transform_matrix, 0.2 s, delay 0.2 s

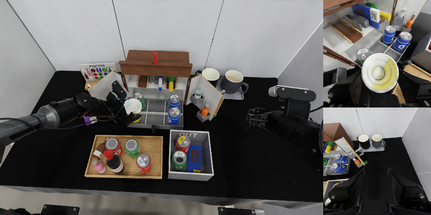R 283 -340 235, 72 -7 -69, -12 -99 -2, 61. L 383 73 101, 44 -54 -72, -78 -62 -1, 71. Camera 21 -49 638, 57 1 -82, 2 -100 0
right matrix: 0.683 -0.117 0.721 0.283 -0.095 -0.993 -0.071 -0.340 0.724 -0.020 -0.690 0.235; gripper: 0.061
left matrix: 0.441 -0.782 0.441 0.383 -0.566 -0.623 -0.539 0.073 0.696 -0.012 -0.718 0.101; gripper: 0.071

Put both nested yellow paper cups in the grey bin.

right matrix: 0.684 -0.116 0.720 0.283 -0.094 -0.993 -0.071 -0.340 0.724 -0.019 -0.690 0.235
left matrix: 0.444 -0.789 0.425 0.380 -0.569 -0.615 -0.546 0.072 0.692 0.001 -0.722 0.117; gripper: 0.070
